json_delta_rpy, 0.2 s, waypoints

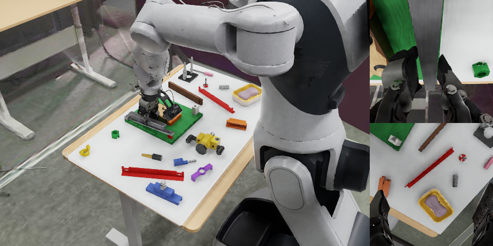R 369 -237 263, 35 24 -91, 57 -82 0, 109. L 470 81 53, 15 -1 -99, 2 100 0, 19. Camera -219 846 883, 43 -64 -64, -83 -56 0

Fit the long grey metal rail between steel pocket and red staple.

{"right": {"rotation": {"roll": 0.0, "pitch": -0.1, "yaw": 0.1}}, "left": {"position": {"x": 3.2, "y": -0.5, "z": -1.0}, "rotation": {"roll": 0.1, "pitch": 0.0, "yaw": -0.1}, "grip": 0.00}}
